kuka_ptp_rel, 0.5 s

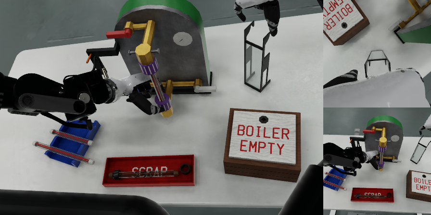R joints 98 -35 -21 47 -101 3 43, 541 -244 217, -11 10 -99, 66 75 1, 66, tips -43 110 191, -40 190 203, -49 122 152, -69 128 142, -89 134 133. L joints -94 8 31 -83 13 25 20, 439 -14 79, -2 -69 -72, 100 1 -5, 36, tips 37 93 198, 40 163 210, 44 111 154, 66 116 149, 87 119 142. Camera 6 -209 714, 53 25 -81, 13 -97 -22

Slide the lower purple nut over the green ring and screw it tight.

R: PTP_REL {A1 -0.45, A2 2.04, A3 -0.90, A4 -3.23, A5 -0.65, A6 -1.83, A7 1.65}
R: GRIP(70.9)
L: PTP_REL {A1 1.09, A2 0.98, A3 -1.26, A4 0.89, A5 2.56, A6 -2.49, A7 -0.13}
L: GRIP(21.2)
